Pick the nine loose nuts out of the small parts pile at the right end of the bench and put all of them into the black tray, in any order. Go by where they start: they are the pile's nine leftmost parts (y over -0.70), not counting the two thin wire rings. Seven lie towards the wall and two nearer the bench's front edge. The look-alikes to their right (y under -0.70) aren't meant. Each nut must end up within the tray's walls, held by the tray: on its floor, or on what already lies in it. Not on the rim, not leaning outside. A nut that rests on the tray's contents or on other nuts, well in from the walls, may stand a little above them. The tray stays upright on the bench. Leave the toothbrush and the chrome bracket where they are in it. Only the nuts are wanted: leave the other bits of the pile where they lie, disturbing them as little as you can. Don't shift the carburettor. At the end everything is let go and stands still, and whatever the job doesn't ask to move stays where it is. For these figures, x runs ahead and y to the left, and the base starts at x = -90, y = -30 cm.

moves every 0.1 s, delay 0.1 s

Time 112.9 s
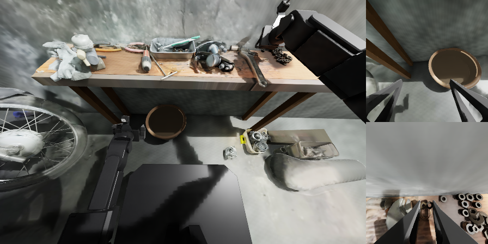C560 R593557392504567574600500495025e619529285 L434625317490551586598517501099e428601199

R502477499504500500490
R502480500503500500490
R504481501503500500490
R504480501504500500490
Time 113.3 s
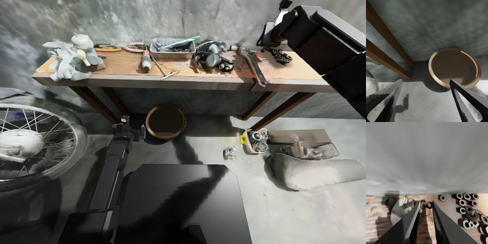C560 R592555391503567574600500496025e620528284 L434625317490551586598517501099e428601199

R505481501504500500490
R505481501503500500490
R503485501
R500492501
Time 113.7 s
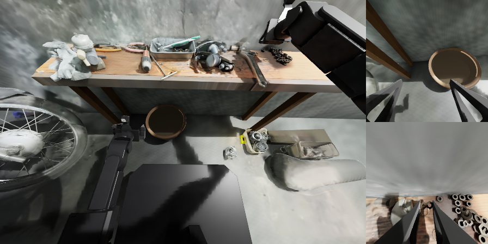C560 R594553391504566575600499495025e620527284 L434625317490551586598517501099e428601199

R499498500
hold
hold
R495497496
R490496493
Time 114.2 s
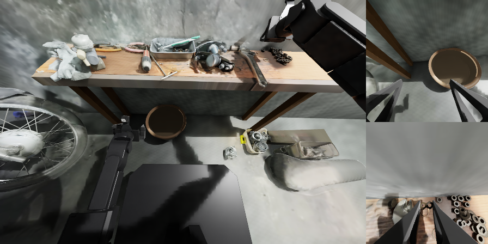C560 R594551391504565576600500495025e621527284 L434625317490551586598517501099e428601199

R474490487499498500490
R462487481498497500490
R444482479497495499490
R431483478496494499490
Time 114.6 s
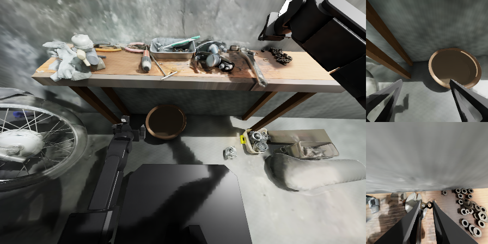C560 R586547385504568573600501494025e620526285 L434625317490551586598517501099e428601199

R418488484494492500490
R413493488493491499490e460495536
R417496494492494499490e452491538
R419500496490495500490
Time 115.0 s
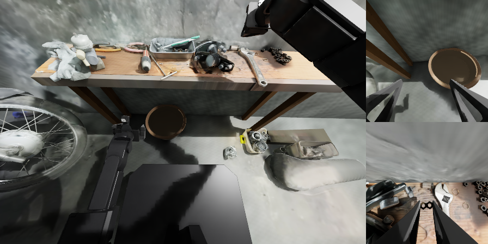C560 R560543379501575566600500499025e610522294 L434625317490551586598517501099e428601199

R422500498490495499490
R427501499490497499490
R428503498489497499490
R427503499489497499490e436473521
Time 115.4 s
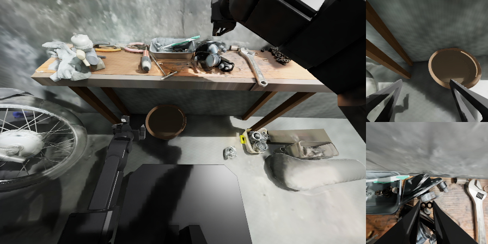C560 R534542377497582557600500504025e592517306 L434625317490551586598517501099e428601199

R431503500490498499490e436472516
R439501502493499496490
R455519504494500498490
R469536507495500499490
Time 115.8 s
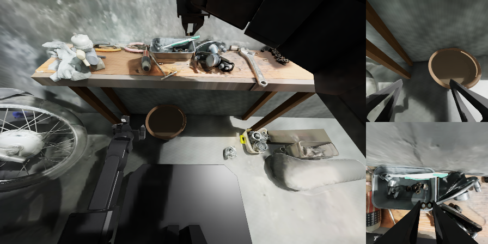C560 R504543376496589544600501509025e567509313 L434625317490551586598517501099e428601199

R486544507496501500490e479515503
R495549505495502500490e487517502
R499534503498501497490
R496525500
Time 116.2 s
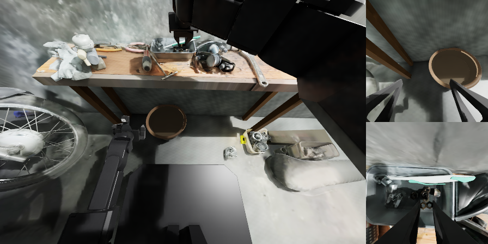C560 R500555379496591542600501508025e560512314 L434625318490551586598517501099e428601199

R493517498
R494513497
R495511497499500499514
R495511497499500499511
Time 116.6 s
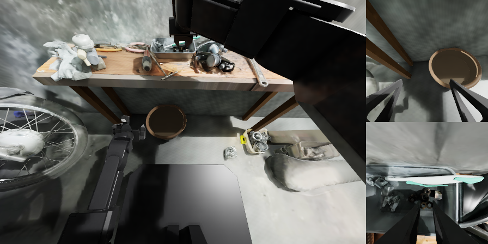C560 R499557380496591542600501507026e559513314 L434625317490551586598517501099e428601199

R495511497498499499508
R495511497
R497509498
R499505499
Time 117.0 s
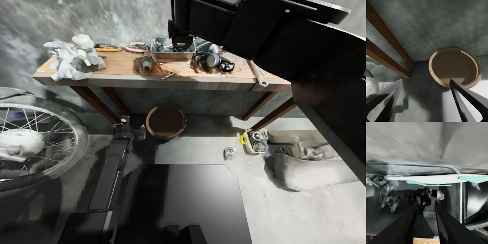C560 R499559379496591541600500508034e558514314 L434625317490551586598517501099e428601199

hold
hold
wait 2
R500494500
R500487499
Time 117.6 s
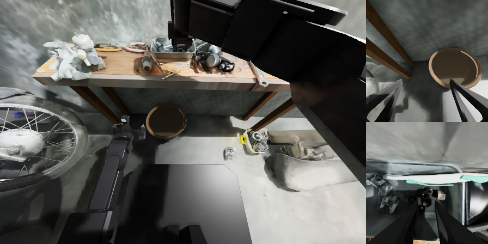C560 R498560379497591540600500508034e558514314 L434625317490551586598517501099e428601199

R503469499502500500500
R505450500504500501500
R528445502511500501500e534464494
R553456502515501502500e559474490
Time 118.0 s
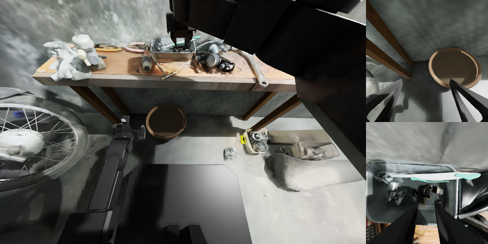C560 R498551378496591542600500509034e561510313 L434625317490551586598517501099e428601199

R577478500516502500500
R576490498516502501500
R568498493516500501500
R565504490515500502500
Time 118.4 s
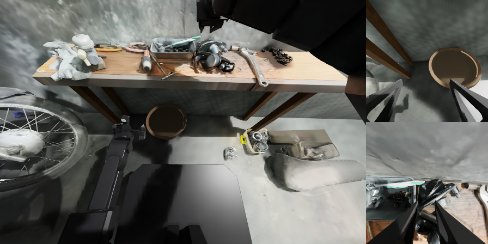C560 R526542380499578563600499504034e586507307 L434625318490551586598517501099e428601199

R569501492514500502500
R571497494514501502500
R572498497512502502500e555528459
R571501498510502501500e548527458
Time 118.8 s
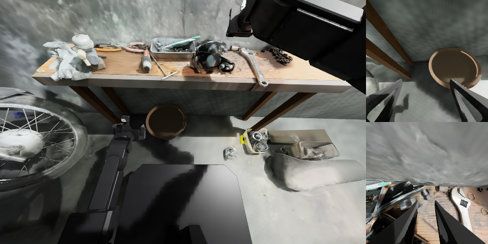C560 R553543379498563578600499503034e609516295 L434625317490551586598517501099e428601199

R572505501505503502500
R575502503502503501500
R577499508501505502500
R580503509500507501500
